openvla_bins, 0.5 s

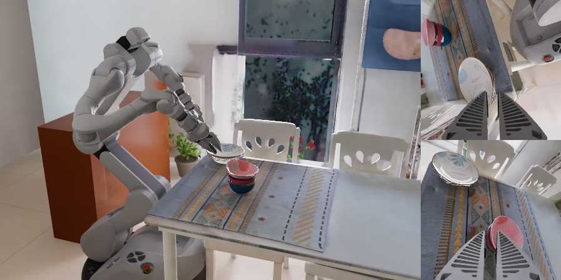R 30 42 1804, 60 58 55, 79 -32 -52, 23. L -38 -36 2223, 49 87 -9, -59 40 70, 21. Camera 856, 0 -94 -34

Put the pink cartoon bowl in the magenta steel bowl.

done
